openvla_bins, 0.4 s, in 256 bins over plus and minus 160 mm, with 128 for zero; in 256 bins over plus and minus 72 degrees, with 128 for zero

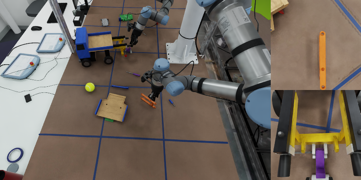R -35 -402 1392, -39 58 72, -16 -81 57, 35. L 129 51 1033, 0 58 82, 65 -62 44, 35. Camera 998, 0 -57 -82

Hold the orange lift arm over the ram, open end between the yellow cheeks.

128 128 128 128 128 128 101 128 128 128 128 128 128 105
